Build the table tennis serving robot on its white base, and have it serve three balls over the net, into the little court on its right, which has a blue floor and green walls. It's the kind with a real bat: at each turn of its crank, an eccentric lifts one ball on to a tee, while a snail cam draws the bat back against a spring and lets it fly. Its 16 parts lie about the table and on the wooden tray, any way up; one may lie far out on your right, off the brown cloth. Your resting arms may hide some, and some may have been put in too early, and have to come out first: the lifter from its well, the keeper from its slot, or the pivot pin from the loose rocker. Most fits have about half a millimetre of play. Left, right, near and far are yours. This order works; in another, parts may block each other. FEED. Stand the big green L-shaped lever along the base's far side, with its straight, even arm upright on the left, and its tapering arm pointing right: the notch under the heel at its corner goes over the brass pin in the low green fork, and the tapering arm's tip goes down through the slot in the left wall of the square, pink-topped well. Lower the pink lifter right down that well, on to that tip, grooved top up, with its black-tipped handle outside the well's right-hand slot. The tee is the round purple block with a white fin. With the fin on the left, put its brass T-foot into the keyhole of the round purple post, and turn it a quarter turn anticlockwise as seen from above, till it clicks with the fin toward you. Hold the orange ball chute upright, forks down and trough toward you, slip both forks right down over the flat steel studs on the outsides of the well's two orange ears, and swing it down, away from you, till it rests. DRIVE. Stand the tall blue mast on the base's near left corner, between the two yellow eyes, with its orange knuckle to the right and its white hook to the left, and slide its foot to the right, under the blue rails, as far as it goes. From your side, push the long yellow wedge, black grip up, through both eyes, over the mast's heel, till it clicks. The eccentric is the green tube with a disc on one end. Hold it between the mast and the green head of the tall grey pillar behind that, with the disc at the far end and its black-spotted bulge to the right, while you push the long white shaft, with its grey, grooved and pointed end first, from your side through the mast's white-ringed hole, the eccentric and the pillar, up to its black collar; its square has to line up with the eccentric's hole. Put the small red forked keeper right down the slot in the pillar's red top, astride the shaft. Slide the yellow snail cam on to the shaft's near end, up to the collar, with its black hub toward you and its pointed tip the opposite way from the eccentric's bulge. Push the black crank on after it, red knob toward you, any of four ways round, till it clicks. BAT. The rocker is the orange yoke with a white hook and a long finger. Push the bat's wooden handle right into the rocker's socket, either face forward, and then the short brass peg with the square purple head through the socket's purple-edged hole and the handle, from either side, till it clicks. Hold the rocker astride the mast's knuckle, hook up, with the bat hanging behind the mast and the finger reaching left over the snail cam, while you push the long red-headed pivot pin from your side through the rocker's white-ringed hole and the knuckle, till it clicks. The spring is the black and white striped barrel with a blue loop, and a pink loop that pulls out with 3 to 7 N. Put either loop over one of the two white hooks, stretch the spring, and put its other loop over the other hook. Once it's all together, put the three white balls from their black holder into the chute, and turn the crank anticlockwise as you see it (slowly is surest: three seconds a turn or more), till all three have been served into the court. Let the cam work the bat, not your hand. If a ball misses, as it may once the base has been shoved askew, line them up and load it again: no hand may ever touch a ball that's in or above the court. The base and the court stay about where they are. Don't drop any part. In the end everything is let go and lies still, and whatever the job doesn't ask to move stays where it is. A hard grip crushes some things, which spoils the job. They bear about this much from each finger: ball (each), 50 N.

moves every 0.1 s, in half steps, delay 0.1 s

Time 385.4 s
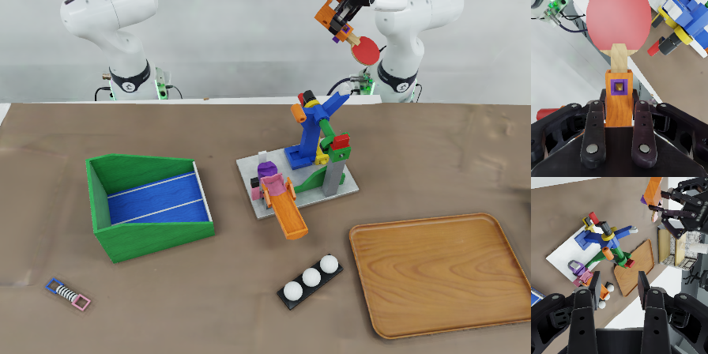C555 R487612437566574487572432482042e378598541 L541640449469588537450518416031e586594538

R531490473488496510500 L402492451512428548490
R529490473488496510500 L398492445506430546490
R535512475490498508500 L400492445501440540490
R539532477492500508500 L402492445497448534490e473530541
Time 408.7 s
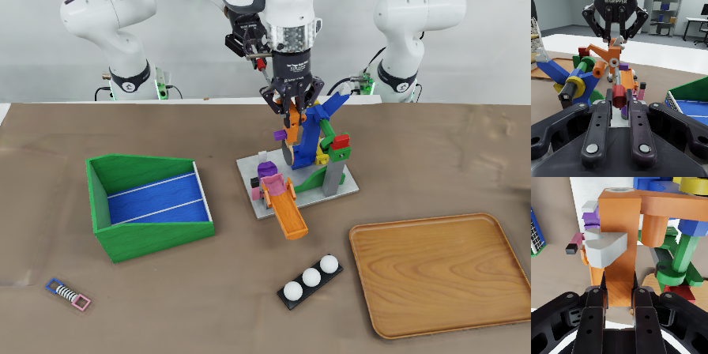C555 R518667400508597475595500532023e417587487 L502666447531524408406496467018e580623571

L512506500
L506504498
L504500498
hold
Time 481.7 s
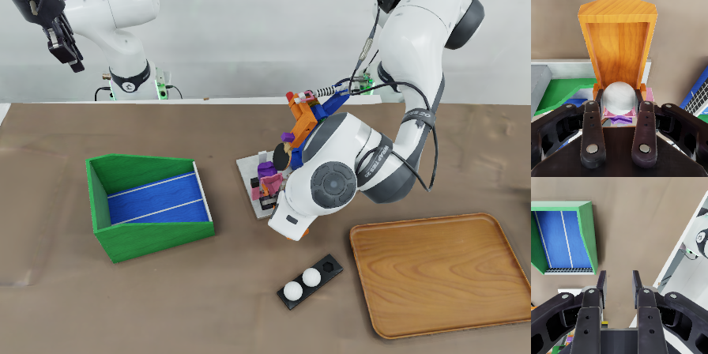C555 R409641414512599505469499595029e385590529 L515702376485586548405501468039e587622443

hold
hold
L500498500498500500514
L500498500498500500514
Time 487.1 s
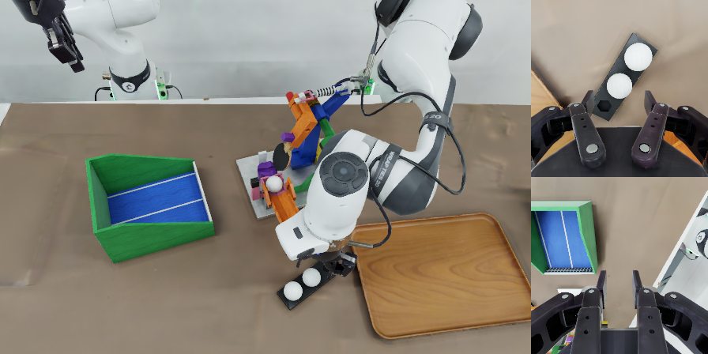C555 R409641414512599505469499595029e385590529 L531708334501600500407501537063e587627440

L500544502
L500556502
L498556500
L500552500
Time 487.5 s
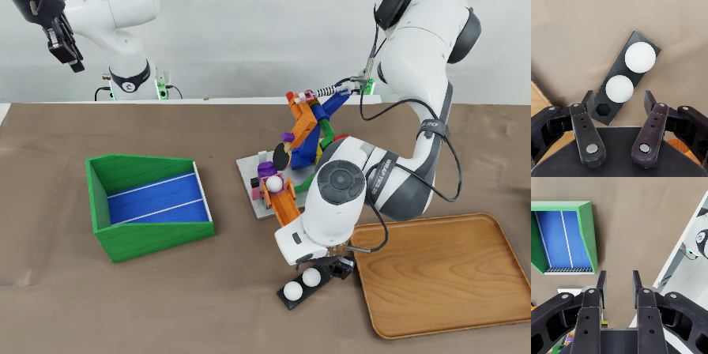C555 R409641414512599505469499595029e385590529 L531714335501600501407501537063e587629439

L502540500
L504530500
L504518500
L504510500
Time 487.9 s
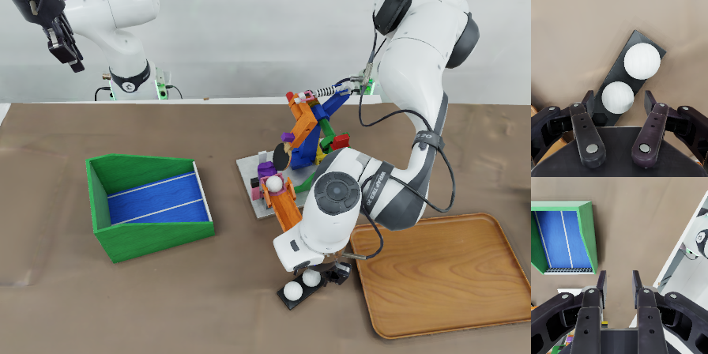C555 R409641414512599505469499595029e385590529 L530719335501600501407500537063e587630438

L504504500
L504504500
L504504500
L506502502
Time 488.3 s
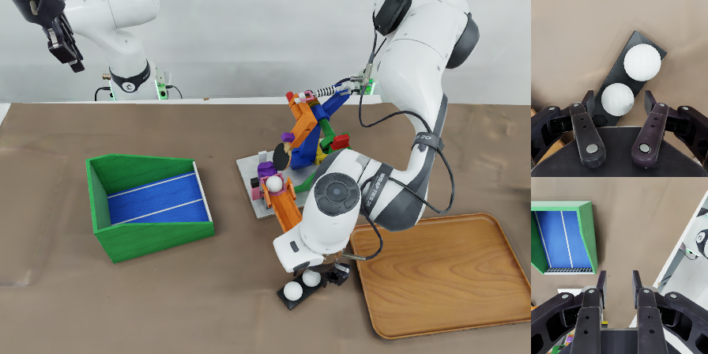C555 R409641414512599505469499595029e385590529 L530720334500600501407500537063e587631438

L506500502
L506496504
L506492504498500498460
L504492504500500498460
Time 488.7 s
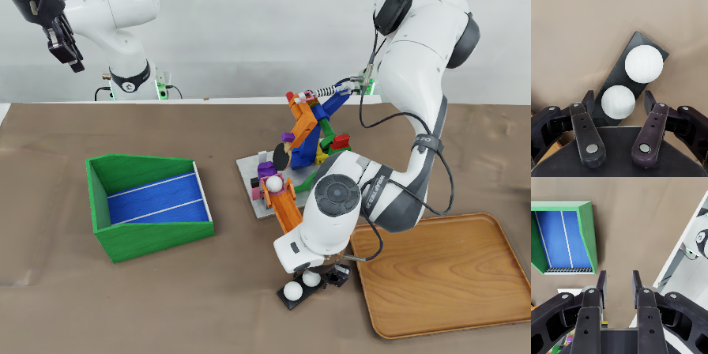C555 R409641414512599505469499595029e385590529 L531721334500600500407500537062e587630438

L504494504500500498460
L502498502500500498460
L500502502500500498461
L498502500500500498461
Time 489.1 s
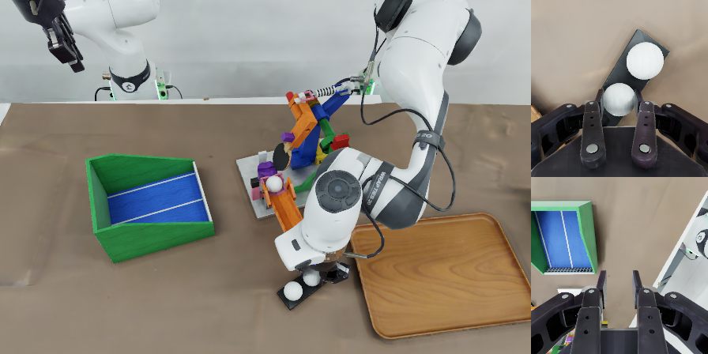C555 R409641414512599505469499595029e385590529 L531720335501600500407501537039e587629439

L498502500500500500461
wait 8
L498480500
L500460500
L500426502500496500490
L500398506500492500490
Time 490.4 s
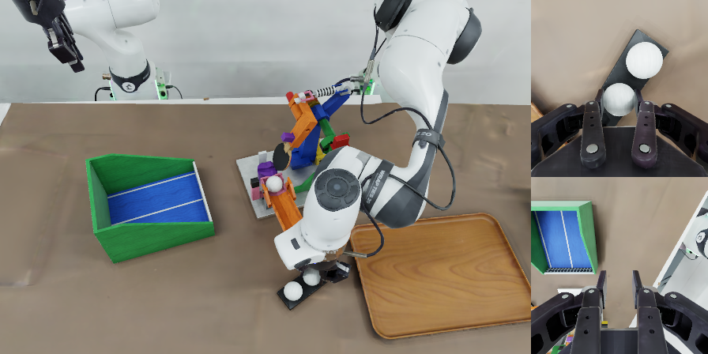C555 R409641414512599505469499595029e385590529 L531717335501600499407502536039e587627440

L487376532502478500490
L476368555502466502490
L459374593502452504490
L450384620504446504490
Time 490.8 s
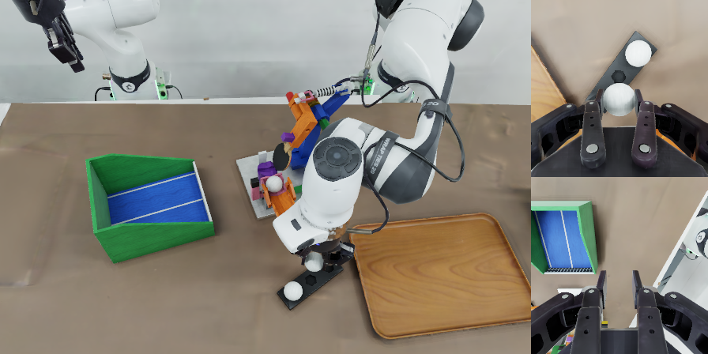C555 R409641414512599505469499595029e385590529 L529699338503600497402503521039e587619445

L447408646506440504490
L449426658506436504490
L457464649506438504490
L466494633504442504490
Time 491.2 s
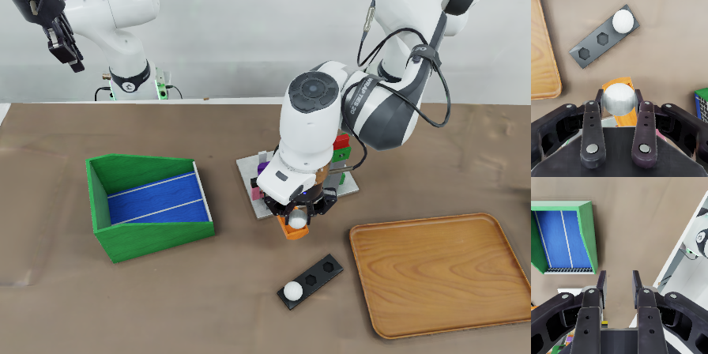C555 R409641414512599505469499595029e385590529 L519686358504600498401503489039e586607456

L479538593504456506490
L490570560504468506490
L497580530504482506490
L497578516504490506490
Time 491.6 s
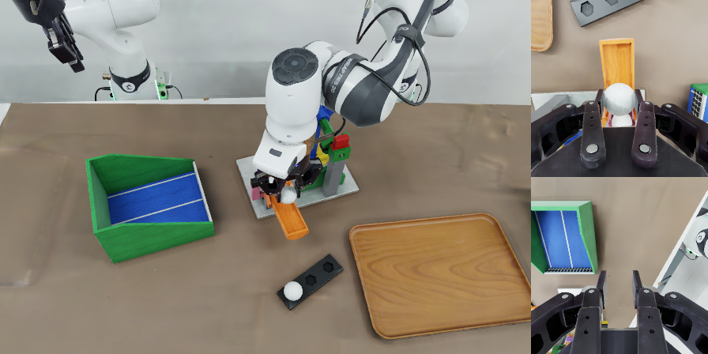C555 R409641414512599505469499595029e385590529 L517693369505600499405504470039e587602463

L492556508504496508490
L486542506504498508490
L482522501502498508490
L482512501502498508490
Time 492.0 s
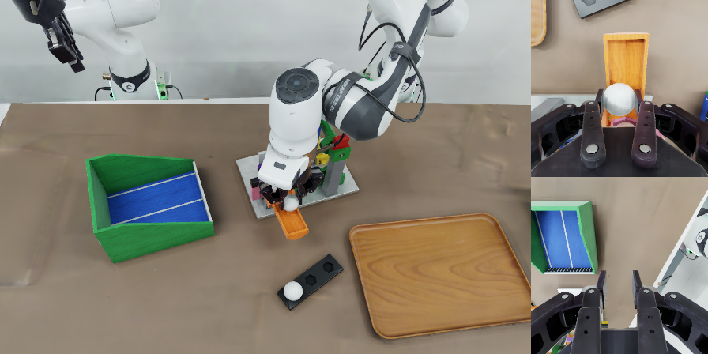C555 R409641414512599505469499595029e385590529 L519701370504600499405504468039e587602463

L482504499502498506490
L484502501504500506490
L484502501504500506490
L484502501504500506490
L484502501504500506490
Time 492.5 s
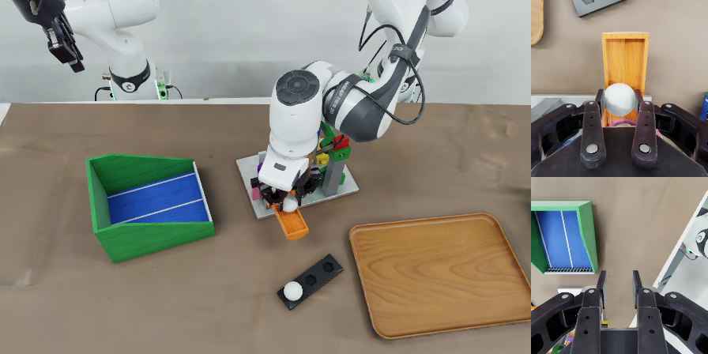C555 R409641414512599505469499595029e385590529 L518701370504600499405503468039e587602463

L486502500
L490502498
L492500496
L494498496
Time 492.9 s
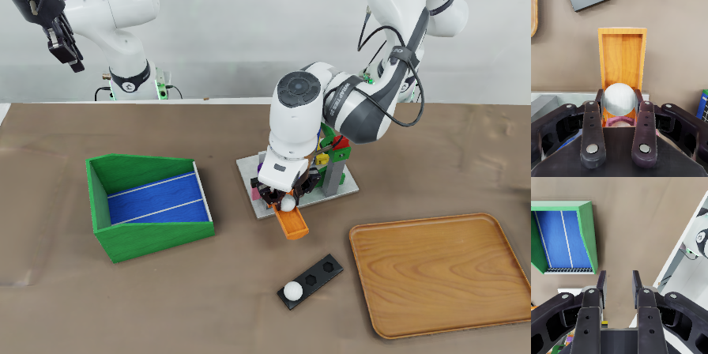C555 R409641414512599505469499595029e385590529 L517702371502600500406502467039e587602462

L496498496
L498498498
hold
hold
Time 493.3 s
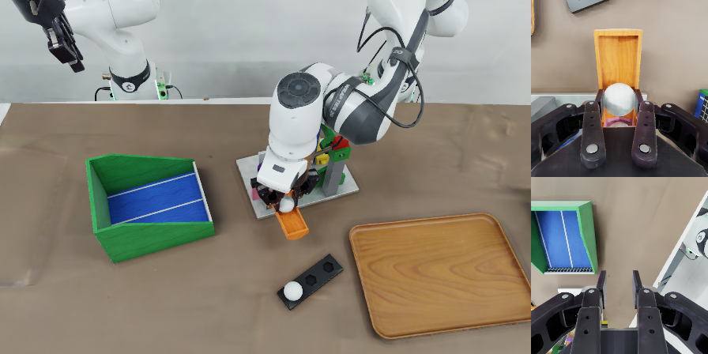C555 R409641414512599505469499595029e385590529 L516701370501600500405501468039e587602462

hold
hold
L502500502500500500514
L502500502500500500514
L502500502500500500514
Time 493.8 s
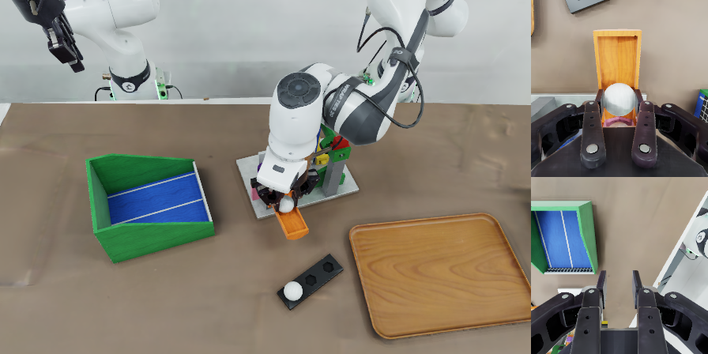C555 R409641414512599505469499595029e385590529 L516701370501600500405501468041e587602462

L502500502500500500509
hold
hold
hold
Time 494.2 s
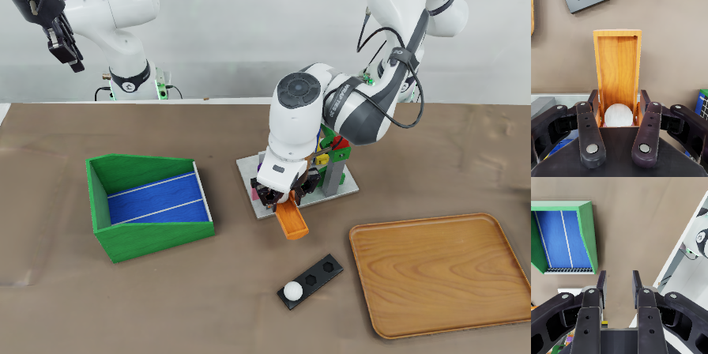C555 R409641414512599505469499595029e385590529 L516701370501600500405501468053e587602462

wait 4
L502478502
L502458500
L502430498498502498500
L502408494
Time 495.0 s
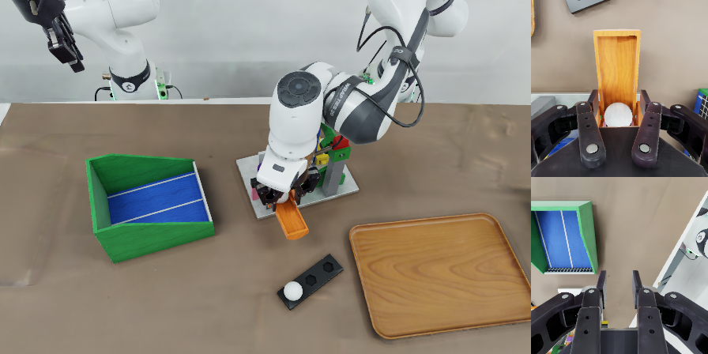C555 R409641414512599505469499595029e385590529 L516699370501600500405501468053e587602462

L507428462490506498505
L510456432484510495505
L516500390478514493509
L523530355474516489500
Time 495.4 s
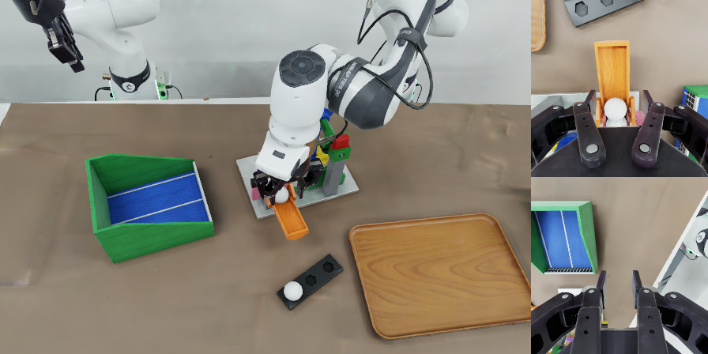C555 R409641414512599505469499595029e385590529 L517689364501600495404499472058e587603461

L517554332472518489505
L514566326472518489500
L507570342472516489500
L505566360472514489500
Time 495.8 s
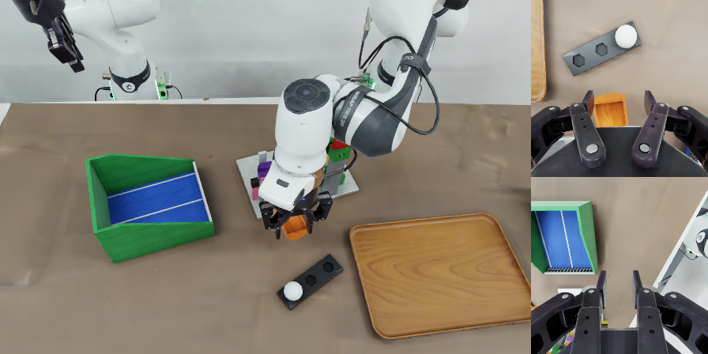C555 R409641414512599505469499595029e385590529 L520697343503599484402499481063e585611454

L501562396478510491500
L500558428484506493500
L502536452488504494500
L501514466490504492500
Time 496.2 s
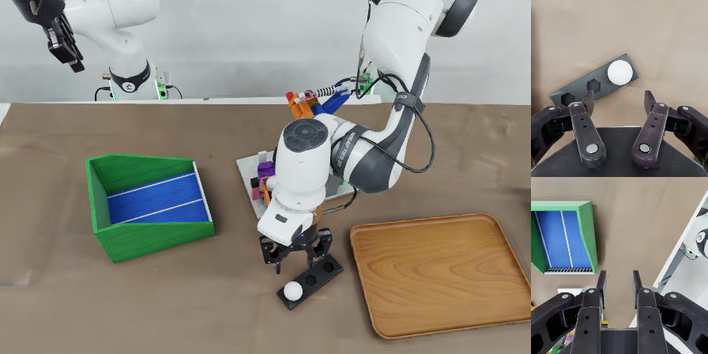C555 R409641414512599505469499595029e385590529 L520708333502598479401499484063e582619447

L503498474490502492500
L503492476490502492500
L505492478492502492500
L507496480492500492500
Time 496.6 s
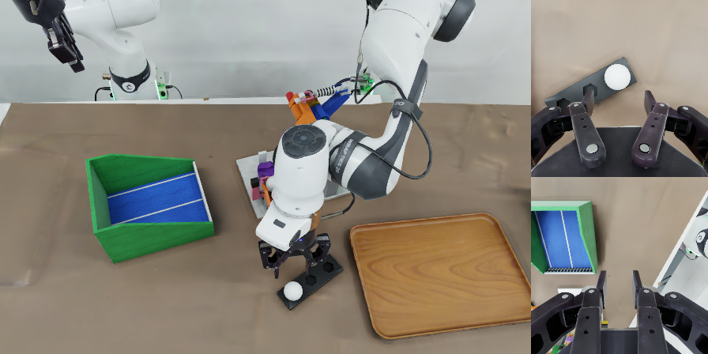C555 R409641414512599505469499595029e385590529 L520708332503597477401499485063e582621446

L507498484494500494500
L504502490
L502504496
hold
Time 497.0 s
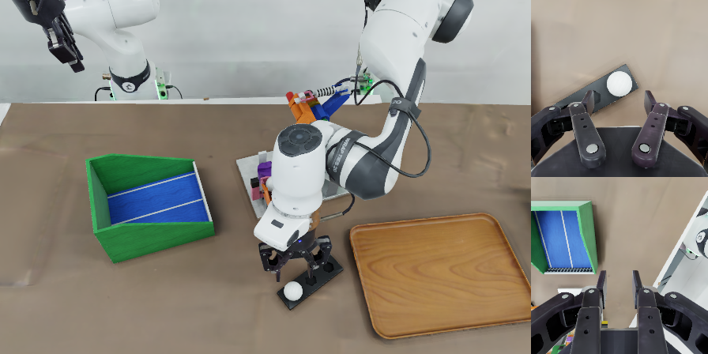C555 R409641414513599505469499595029e385590529 L520708330505597475401502486063e581621446

hold
hold
hold
hold
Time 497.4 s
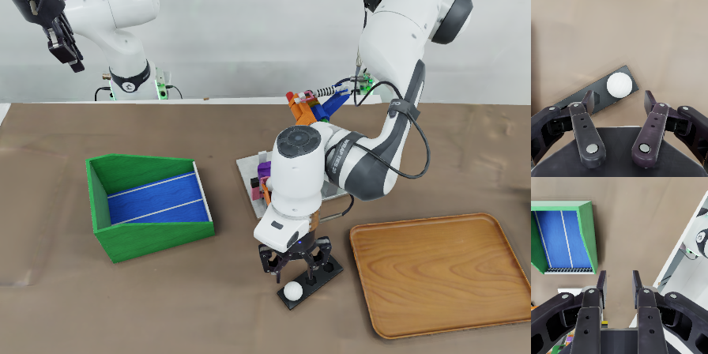C555 R409641414513599505469499595029e385590529 L520708329505597474401502485063e581622445

L500512498
L502526494
L502542488
L501554484
L499552480
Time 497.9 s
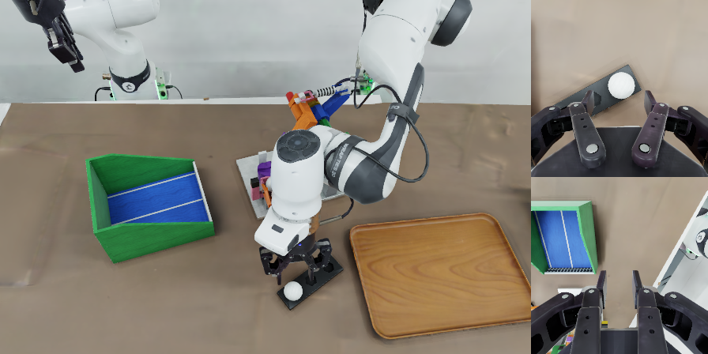C555 R409641414513599505469499595029e385590529 L521712329507597476401503485063e581624444

L497548480
L495536482
L495526484
L494514488
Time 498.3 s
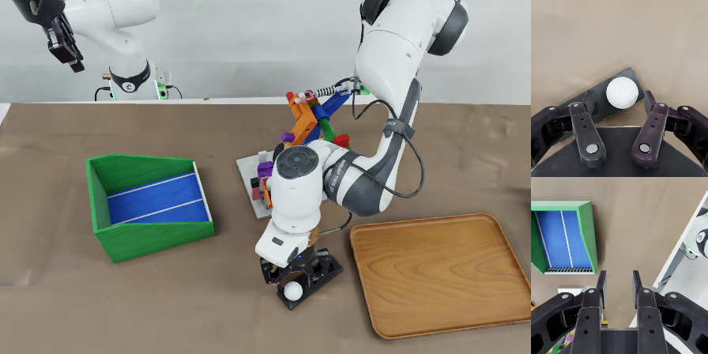C555 R409641414513599505469499595029e385590529 L521719328506597476401503485063e580627442

L496506490
L496500492
L496498492
L496500494
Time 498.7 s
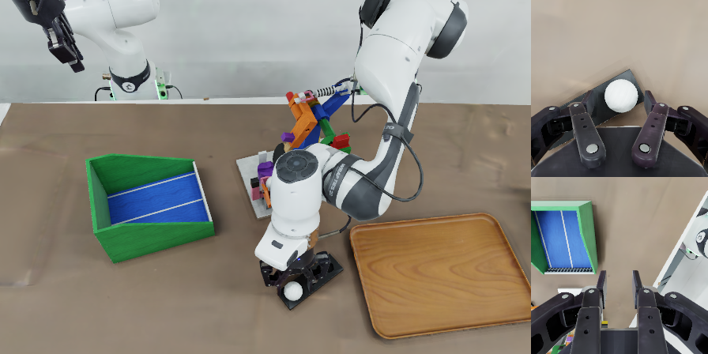C555 R409641414513599505469499595029e385590529 L521720327506597476401503485063e580628442

L496500494
L498502496
hold
L500502500500500502460
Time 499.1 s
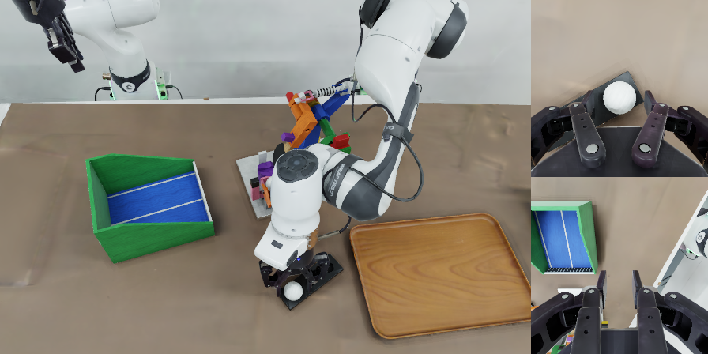C555 R409641414513599505469499595029e385590529 L521720326506597475401502485063e580628442

L500502500500500502460
L500500502500500500460
L502500502500500500460
L502500502500500500461
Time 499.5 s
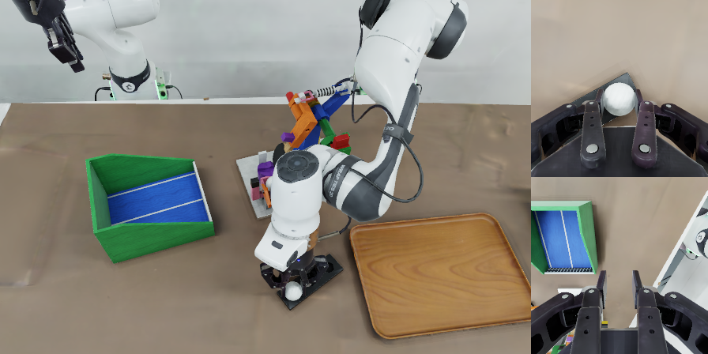C555 R409641414513599505469499595029e385590529 L521720326505597474401502485039e580629442

L502500502500500500461
L502500502500500500461
hold
hold
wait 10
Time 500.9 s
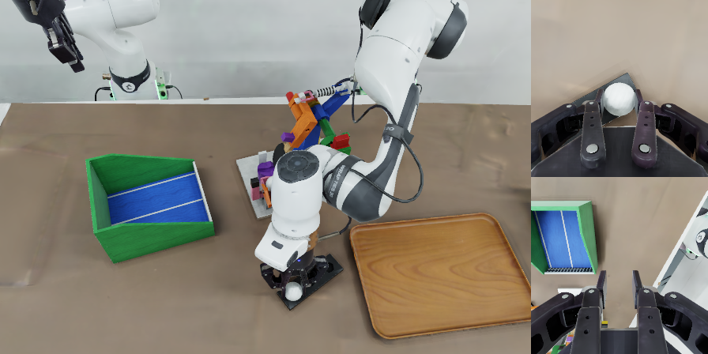C555 R409641414513599505469499595029e385590529 L521720326505596474401501485039e580628442

hold
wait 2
L500480502
L500460500
L500430502
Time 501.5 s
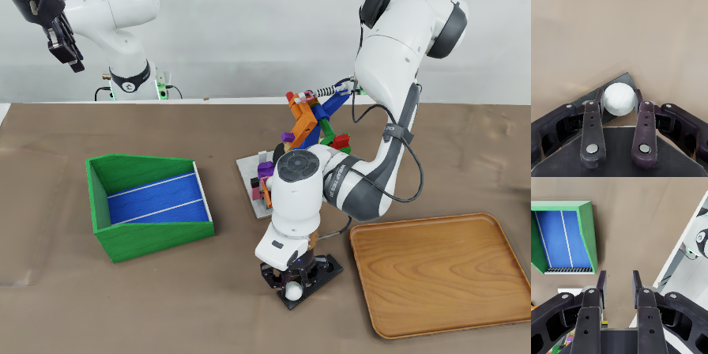C555 R409641414513599505469499595029e385590529 L521719326505596474401501485039e580627442

L500404506504498500490
L497384534510494502490
L492374560516492505490
L485378596522488509490
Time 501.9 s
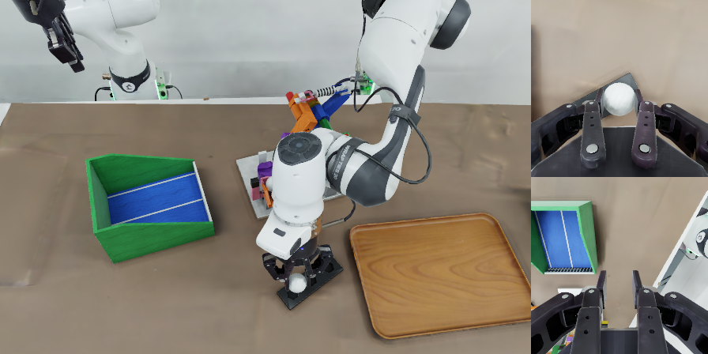C555 R409641414513599505469499595029e385590529 L522707328507596474401503483039e581623445

L484386624528486511490
L485406644530484513490
L487422654530484513490
L489454646530484511490
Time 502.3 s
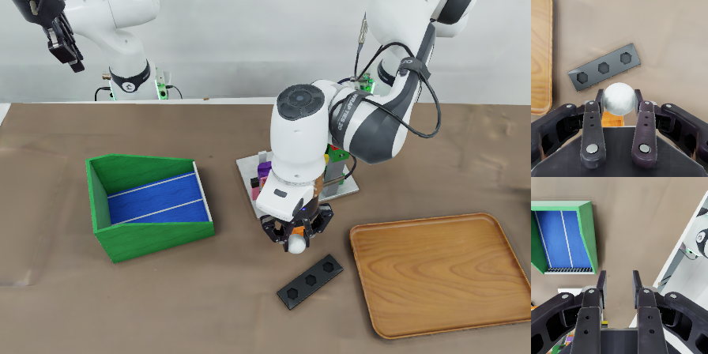C555 R409641414513599505469499595029e385590529 L520690343506599485403502476039e583612452

L492480634528484511490
L491524596524488511490
L490556564518492511490
L489570534512496510490
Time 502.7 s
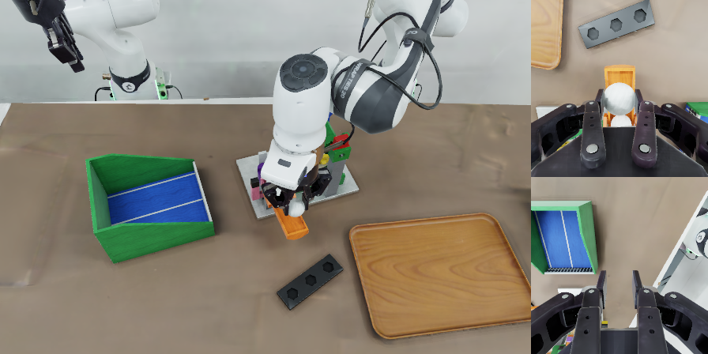C555 R409641414513599505469499595029e385590529 L521689361506600497405504468039e587604460

L483570517508498510490
L480550509506500510490
L474536503506500510490
L472516499506500510490
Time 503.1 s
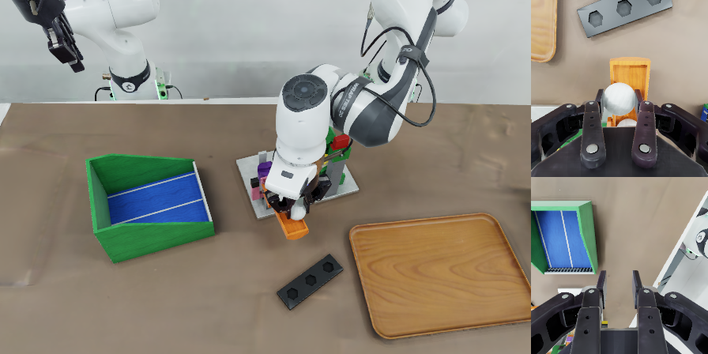C555 R409641414513599505469499595029e385590529 L522698364506600498405505468039e587604460

L474510497506500510490
L474510497506500510490
L474510497506500510490
L474510497506500510490
L474510497506500510490
L478508497504500508490
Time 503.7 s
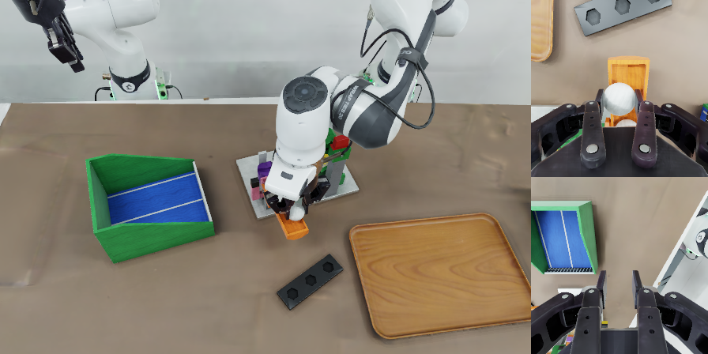C555 R409641414513599505469499595029e385590529 L521700364504600499406503467039e587604460

L484504495504502506490
L488498494
L492494494
L496490494
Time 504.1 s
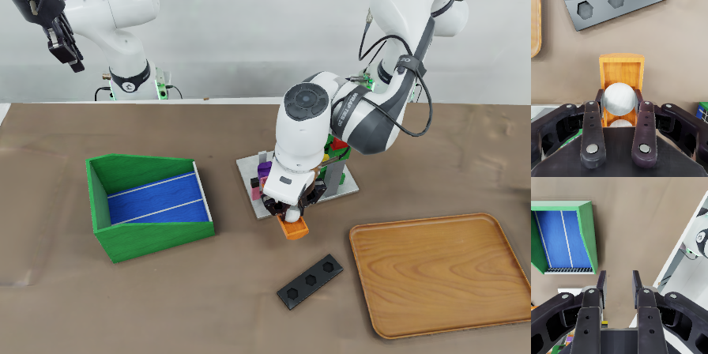C555 R409641414513599505469499595029e385590529 L519701363501600500406501467039e587605459

L498490498
L500492502
L502496504
L502498504
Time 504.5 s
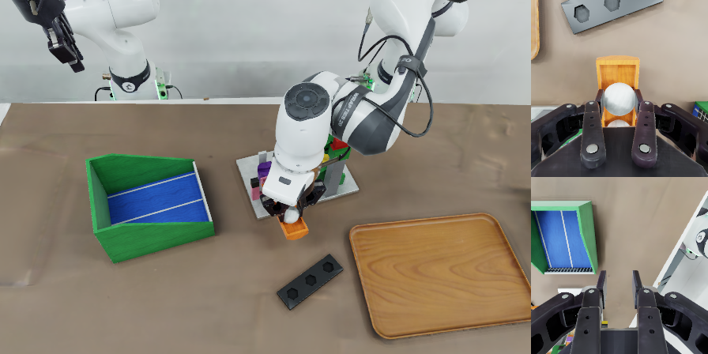C555 R409641414513599505469499595029e385590529 L519700363501600500405501468039e587605458

L502500504
hold
hold
L502500502500500500514
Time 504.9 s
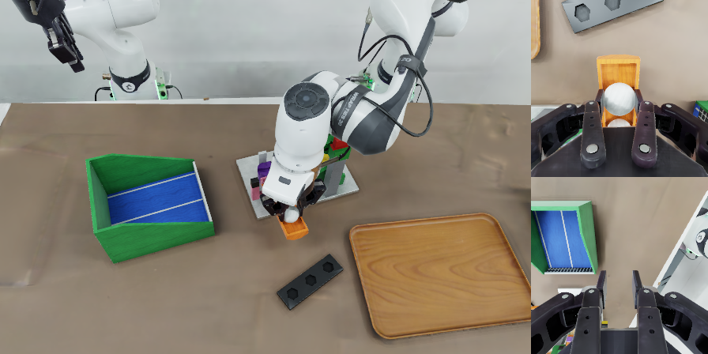C555 R409641414513599505469499595029e385590529 L519700363501600501405501468039e587605458

L502500502500500500514
L502500502500500500514
L502500502500500500509
hold
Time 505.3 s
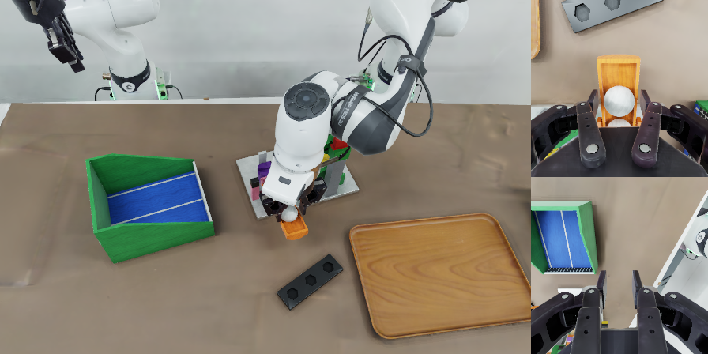C555 R409641414513599505469499595029e385590529 L519700363501600501405501468053e587605458

hold
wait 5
L502478500
L502456500
L502418502
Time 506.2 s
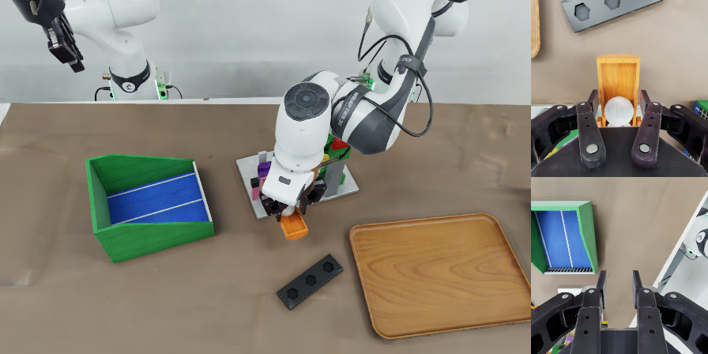C555 R409641414513599505469499595029e385590529 L519699363501600501405501468053e587605459

L502386502498500498500
L503360528494500498500
L502346554490500498500
L507356596488498498495
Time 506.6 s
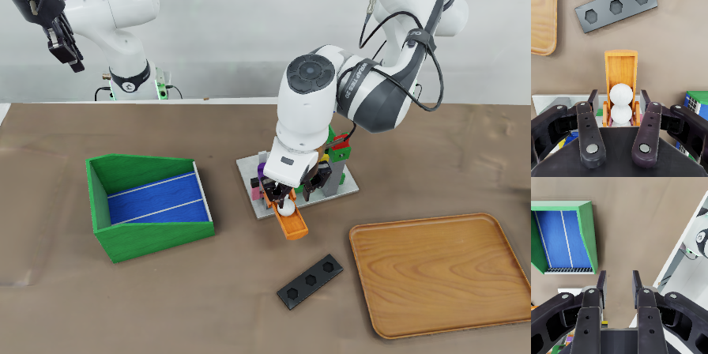C555 R409641414513599505469499595029e385590529 L519682366501600500405501469053e589600465

L514370631488498496495
L523398661486496494494
L530418677484494491500
L534440687484494491500
